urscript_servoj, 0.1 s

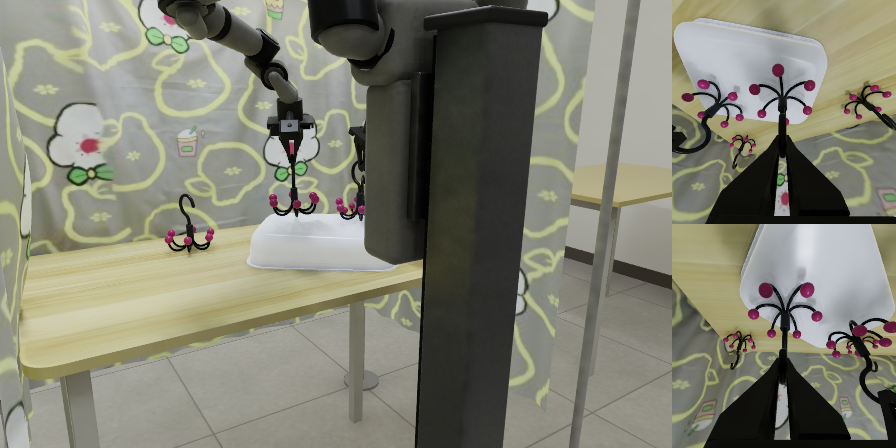R joints -113 42 -128 -117 -43 -1 -27, 345 -134 211, 43 3 -90, -7 100 0, 8. L joints -75 38 -73 -102 -51 -54 -49, 396 29 236, 16 -10 -98, 46 89 -2, 8. Camera -679 560 392, 83 -50 -25, -52 -86 0
servoj([-1.9685, 0.7367, -2.2344, -2.0346, -0.7443, -0.0216, -0.4792]) # right
rq_move(233) # right
servoj([-1.3083, 0.6570, -1.2827, -1.7791, -0.8911, -0.9349, -0.8602]) # left
rq_move(233) # left

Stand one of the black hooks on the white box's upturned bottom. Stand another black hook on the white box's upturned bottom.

servoj([-1.9047, 0.7936, -2.1797, -2.0475, -0.8113, -0.0287, -0.5287]) # right
rq_move(176) # right
servoj([-1.2602, 0.6370, -1.2989, -1.7665, -0.9349, -0.9170, -0.8682]) # left
rq_move(255) # left
